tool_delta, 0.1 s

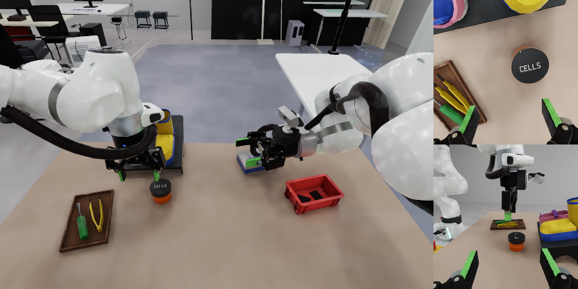R 74 440 531, -97 0 -26, -26 0 97, 87. L -207 487 469, 1 100 -1, 100 -1 0, 88. Camera 599, 1 61 79, 100 -1 0

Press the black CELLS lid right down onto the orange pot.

R500500500500500500500 L496496497501500500500
